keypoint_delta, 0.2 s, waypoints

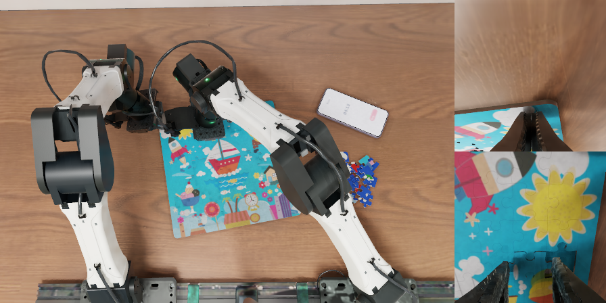R -75 863 356, -20 98 3, -18 -7 98, 34. L -179 870 373, 36 93 -3, 7 0 100, 0. Camera 890, -1 95 33, 100 2 0

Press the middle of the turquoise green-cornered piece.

R499497501498499504501500495 L501510494496502493496501494
